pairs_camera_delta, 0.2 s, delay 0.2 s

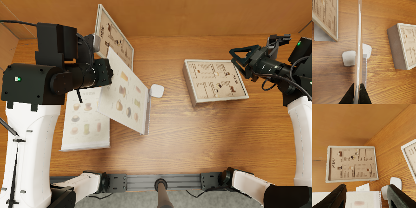R 255 -155 555, -60 -51 61, 50 35 79, 44. L -139 -94 513, 32 -23 92, 93 -8 -35, 3. Camera 793, 0 -34 -94

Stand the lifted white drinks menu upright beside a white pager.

R: position x=+8 y=-8 z=-21 rotation rx=+2.9 ry=-2.8 rz=+2.8 grip=+1 | L: position x=-43 y=+12 z=+25 rotation rx=+2.3 ry=-21.2 rz=+2.1 grip=-3
